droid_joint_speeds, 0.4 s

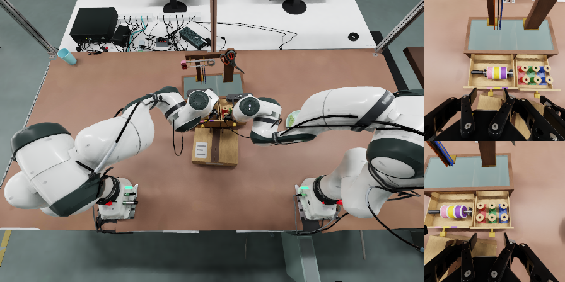R joints 74 6 -23 -137 -31 154 75, 371 -112 138, 37 2 -93, 6 -100 1, 70. L joints 59 -23 -114 -128 -4 147 -60, 377 69 163, 37 3 -93, 7 -100 -1, 70. Camera -110 8 1027, 37 1 -93, 0 -100 -1

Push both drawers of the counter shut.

[-0.17, 0.24, 0.15, 0.11, 0.66, 0.00, -0.59, 0.50, 0.56, -0.06, -0.57, 0.04, -0.40, 0.01, 0.34, 0.50]
